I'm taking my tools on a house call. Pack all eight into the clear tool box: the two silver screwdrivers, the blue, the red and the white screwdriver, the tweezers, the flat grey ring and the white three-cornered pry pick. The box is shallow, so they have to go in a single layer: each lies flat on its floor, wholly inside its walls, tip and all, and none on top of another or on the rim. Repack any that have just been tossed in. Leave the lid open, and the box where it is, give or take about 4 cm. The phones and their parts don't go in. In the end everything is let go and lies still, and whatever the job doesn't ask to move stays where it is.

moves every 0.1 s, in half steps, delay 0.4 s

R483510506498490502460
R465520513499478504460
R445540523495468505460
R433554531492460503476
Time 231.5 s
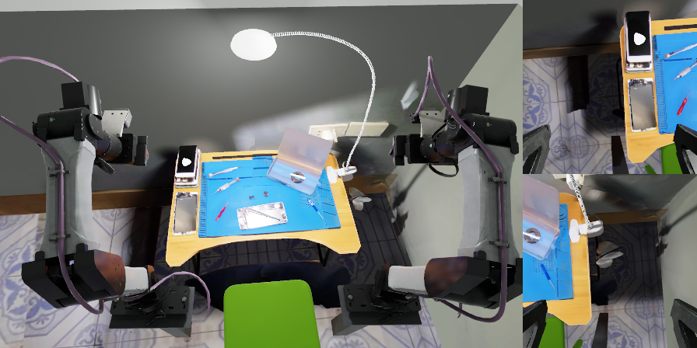C556 R596645368498587550600500503090 L419649365500588547600499502090

R445544529496466502485
R446544531496466502500
R444544531498464500500
R443542529498466500500
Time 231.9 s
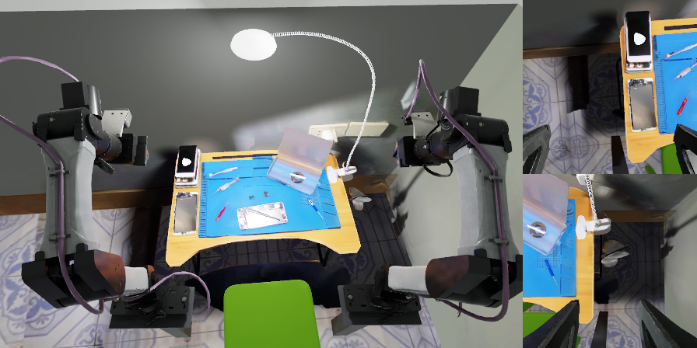C556 R592649370493588547599501512036 L419649365500588547600499502090

R442550532496464501500
R440550534496462501500
R443544529498466500500
R439550530496464501500
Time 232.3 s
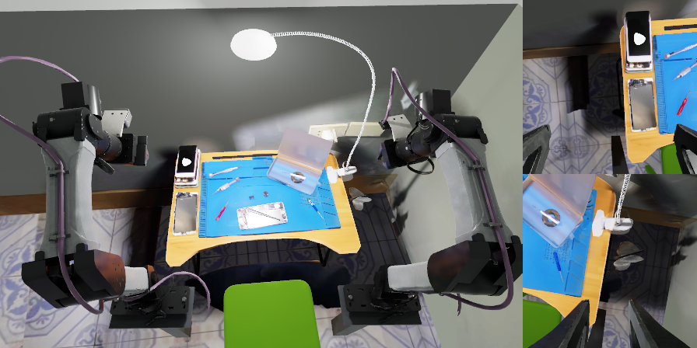C556 R584657374486590541596502528028 L419649365500588547600499502090

R437550530496462501500
R441546528496464501500
R438544532498462500500
R434538537502460500500
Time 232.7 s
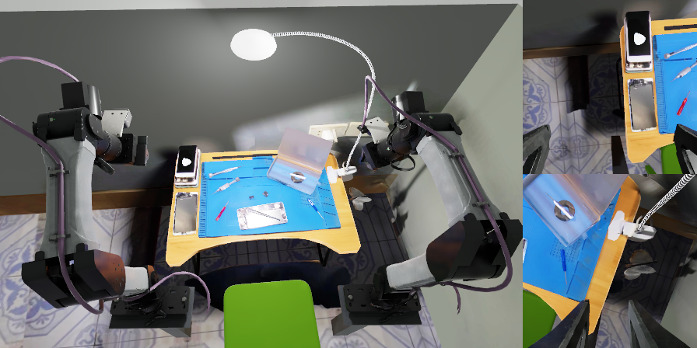C556 R576665378481592535590502544028 L419649365500588547600499502090

R440528534502464500500
R438532536502462500500
R436534536502462500500
R440532532502464500500
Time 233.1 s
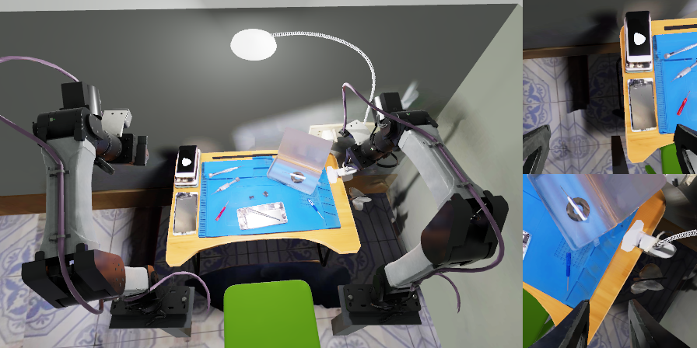C556 R567672383477593529581502558028 L419649365500588547600499502090

R435540531500462498500
R433542531500462498500
R437538530500464498500
R442546532499464494500
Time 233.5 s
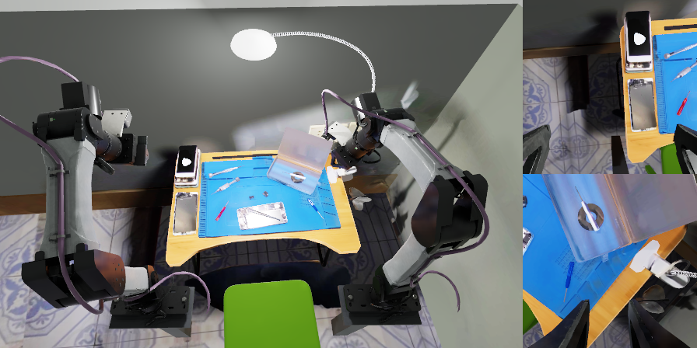C556 R559679388475594523570501572028 L419649365500588547600499502090

R446550533499462492500
R453546530501466490500
R455552524501468490500
R460552517499470492500
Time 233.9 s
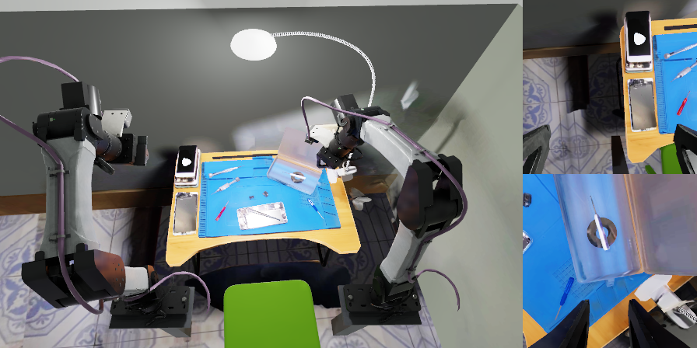C556 R551686392474595518558500581028 L419649365500588547600499502090

R462548519499474494500
R468544516499478496500
R479538507498484496500
R488532500498488496500
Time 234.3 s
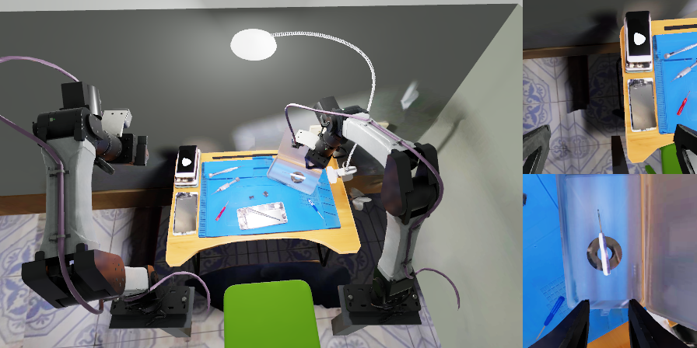C556 R542695397476596512543499590028 L419649365500588547600499502090

R494528497498492498500
R495526495498494498500
R497530490496496497500
R498534484492496497500
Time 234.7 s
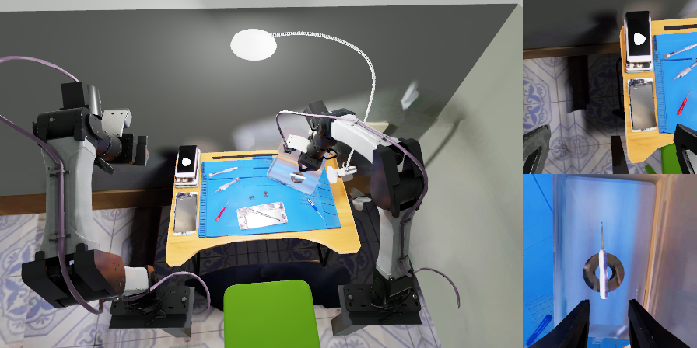C556 R538702400477597510534499594028 L419649365500588547600499502090

R498536484492496497500
R498538482492496497500
R498532482492498497500
R496526484492500497500
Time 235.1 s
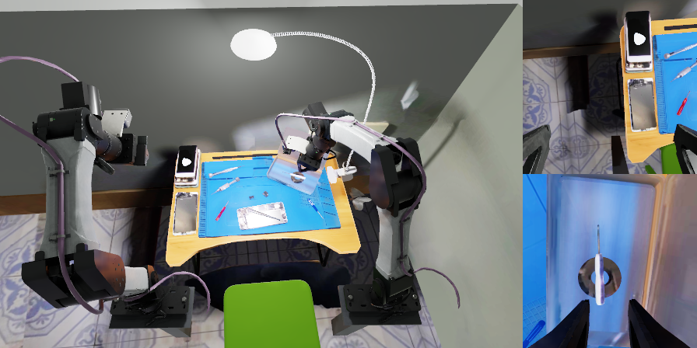C556 R538704401477597511533497594028 L419649365500588547600499502090

R496520486492500497500
R496520486492498497500
R498518486492498497500
R498516486492500499500
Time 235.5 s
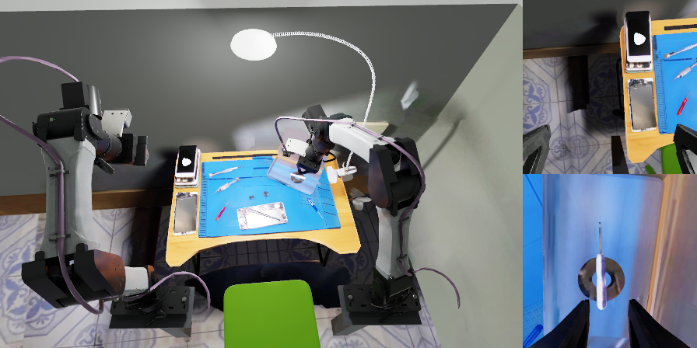C556 R538706400477597510533498594028 L419649365500588547600499502090

R498514488494500499500
R498514488494500499500
R498516486494500499500
R498516486492500499500
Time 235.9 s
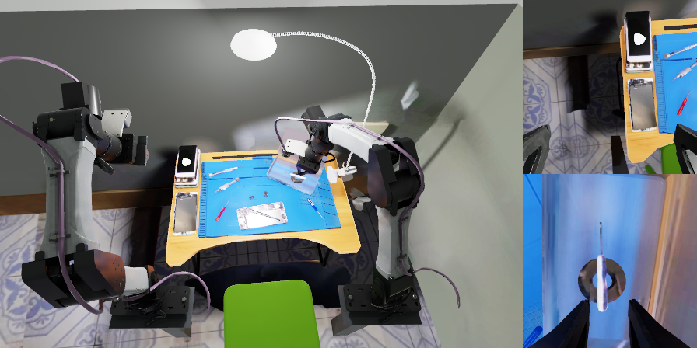C556 R538707400477597510533498595028 L419649365500588547600499502090

R498514484492498497500
R498514486492500497500
R498514486492500497500
R498514486492500499500
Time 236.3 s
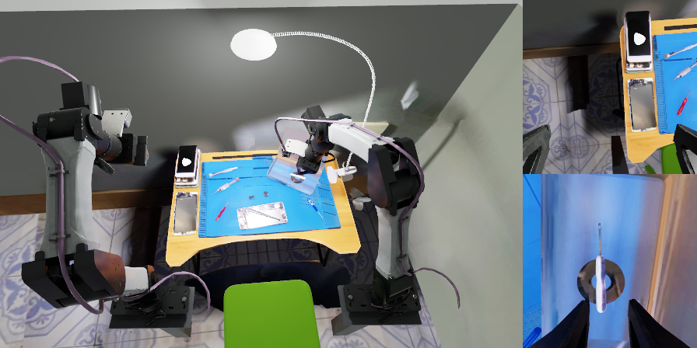C556 R538707400477597510533498594028 L419649365500588547600499502090

R498514486492500499500
R501500476488500504500
R504486465485502508500
R502510467485502508500
R498526472485502508500
R498536482489502506500
R497526490493502505500
R497532492494500501500
R498540488494500497500
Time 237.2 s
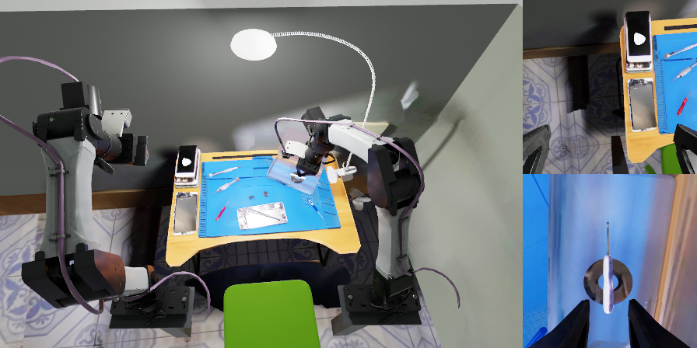C556 R538708398476597507532501595028 L419649365500588547600499502090

R500540486493500495500
R504540485491500495500
R504536487494500497500
R502530488494500497500
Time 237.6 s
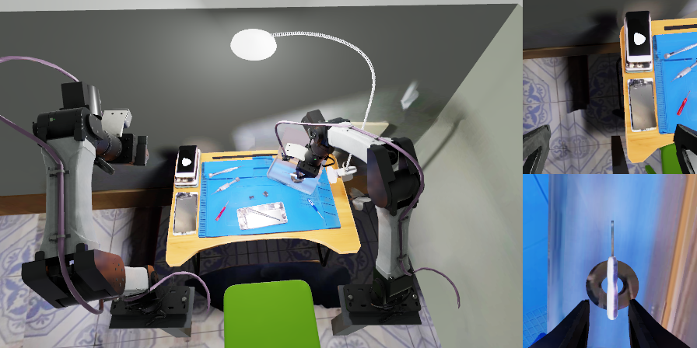C556 R537711398475597507532501595028 L419649365500588547600499502090

R503518494496502499500
R502506504500502500500
R502506502
R504506498
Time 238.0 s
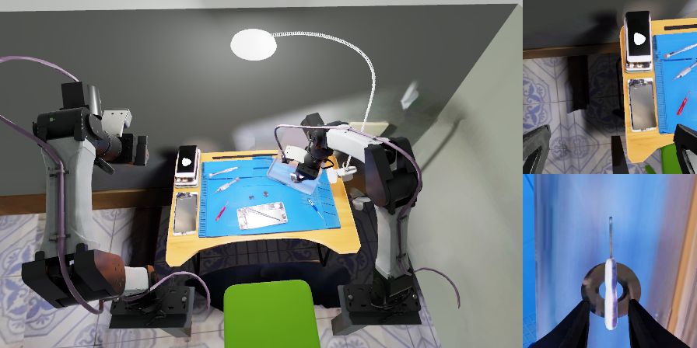C556 R538714398476597507533501595028 L419649365500588547600499502090

R503508494
R503508492
R503508492
R503508492
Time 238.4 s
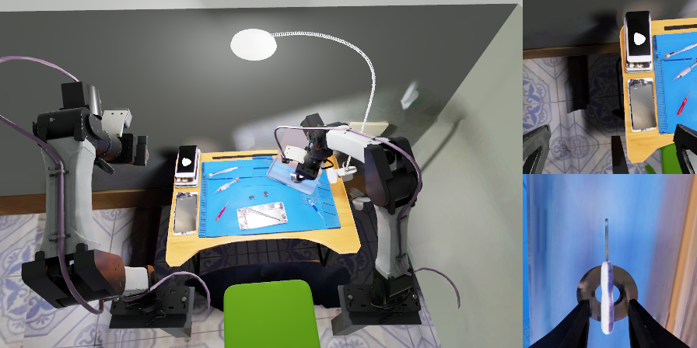C556 R538714399476597509533500595028 L419649365500588547600499502090

R505508491
R505508491
R503508490
R503508490
R503508490
R505508491
R505508491
R505514489494500497500
R504520487492500497500
R504520487492500497500
R504520487492502497500
R501512494496500499495
R500504500500500500495
R500504500500500500493
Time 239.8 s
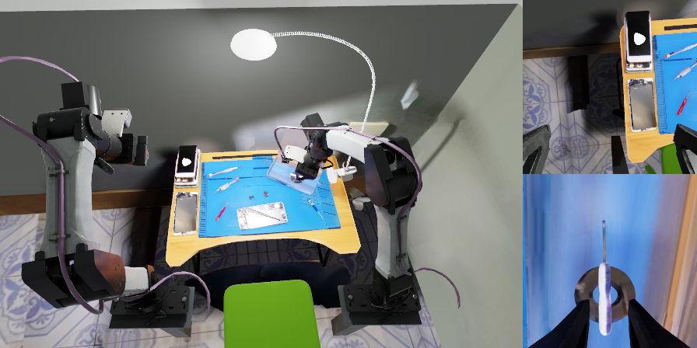C556 R538714399476597509533499595028 L419649365500588547600499502090

R502504498498500500493
R501504496498500498493
R501506494496500499493
R501506494496500499493
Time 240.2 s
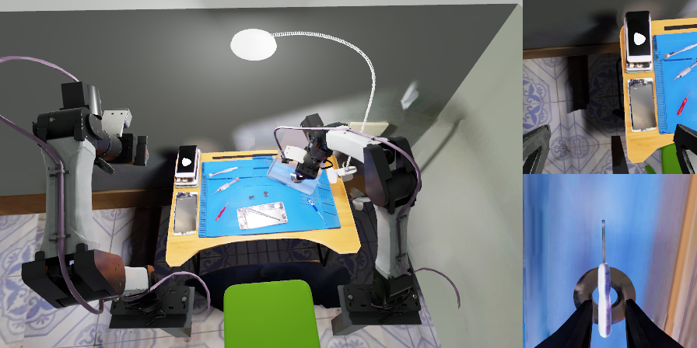C556 R538715399476597509533499594022 L419649365500588547600499502090

R501504494496500499495
R501504494496500499495
R501504494496500501495
R501504494496500501495
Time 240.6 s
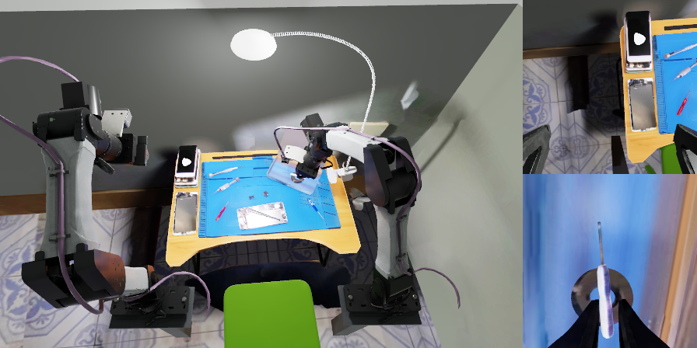C556 R538714400476596510533498594012 L419649365500588547600499502090

R501504494496500501495
R501504494496500501506
R498482498502500502500
R496458502509500505500
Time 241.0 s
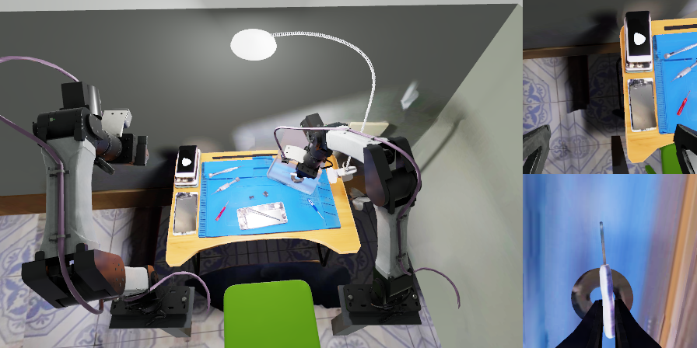C556 R538714400476596510533498594008 L419649365500588547600499502090

R495442507513500506500
R495426509515500508500
R510420515513508506500
R524426515506516503500
R541450505498528500500
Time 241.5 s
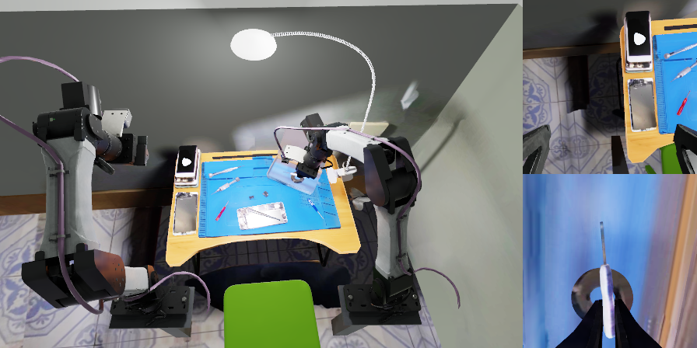C556 R538714400476596510533498594008 L419649365500588547600499502090

R554470499494538499500
R558478497492542497500
R554480497492544497500
R538492499496532499500
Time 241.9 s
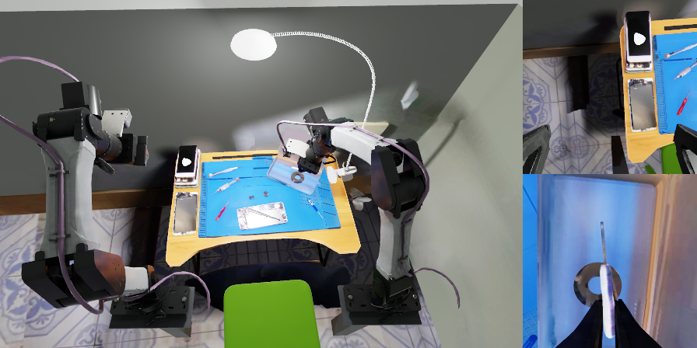C556 R538707401474595515536495593008 L419649365500588547600499502090

R522502501498522498500
R512508500500512500500
R505506505502508500500
R505510507502506500500
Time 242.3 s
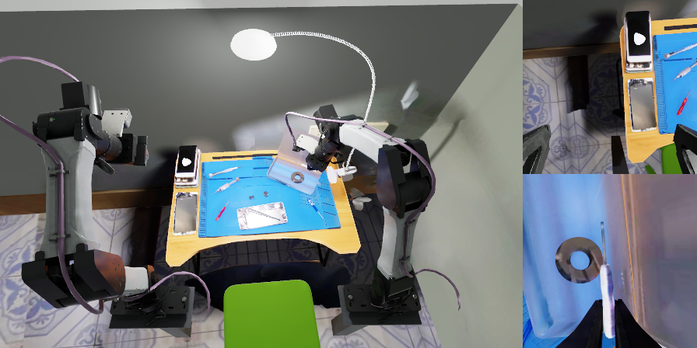C556 R547706402478596515553499585008 L419649365500588547600499502090

R505512507
R505514505
R500514500
R496512497498500498500
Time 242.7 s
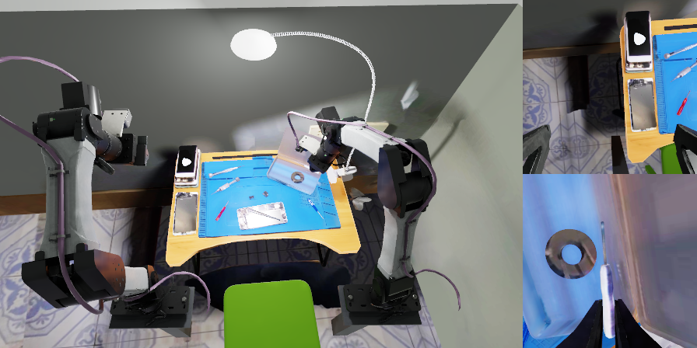C556 R548707401480597515558500581008 L419649365500588547600499502090

R496512497
R498510496
R500510498
R500510498
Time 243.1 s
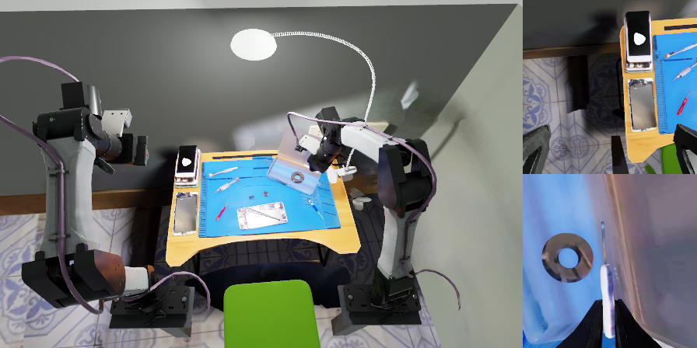C556 R548708402479596516559499581008 L419649365500588547600499502090

R500510498
R500510498
R500510498
R500508498
R500504500
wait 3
R496506501502504500500
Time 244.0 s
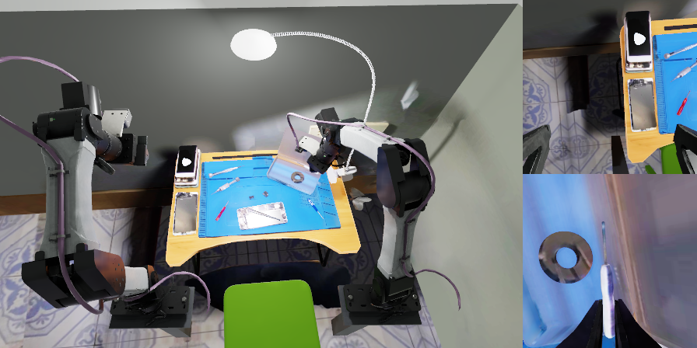C556 R549709402480597515559499581008 L419649365500588547600499502090

R496512501502508502500
R504520503502510502500
R511522505500510500500
R511514509502508500500
R511516509
R509516505
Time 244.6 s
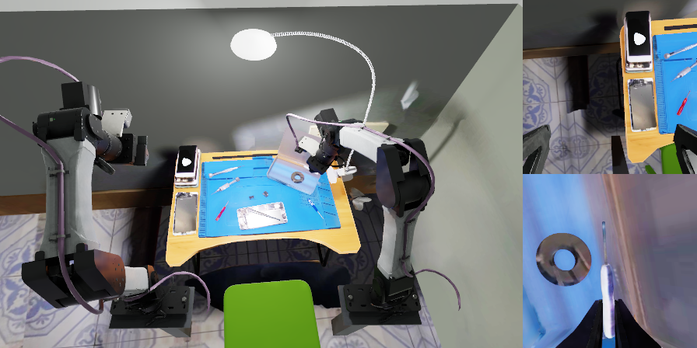C556 R548710402481597516560499580008 L419649365500588547600499502090

R508516503
R508516503500500500500
R509514505502498500500
R502510502
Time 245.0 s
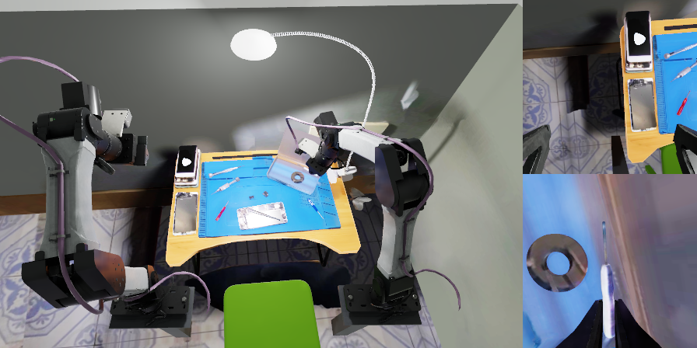C556 R549712402481597517563499578008 L419649365500588547600499502090

R498508498500498500500
R498504498
hold
R504502501
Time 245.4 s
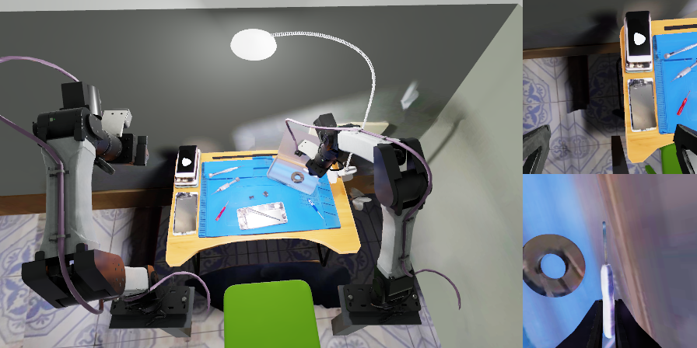C556 R549715402481597517563499578008 L419649365500588547600499502090

hold
hold
hold
hold
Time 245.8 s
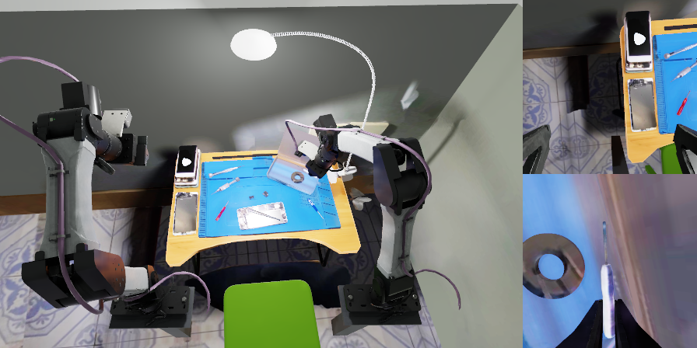C556 R549715402481597516563499578008 L419649365500588547600499502090

hold
R500500500500500502514
R500500500500500502507
hold
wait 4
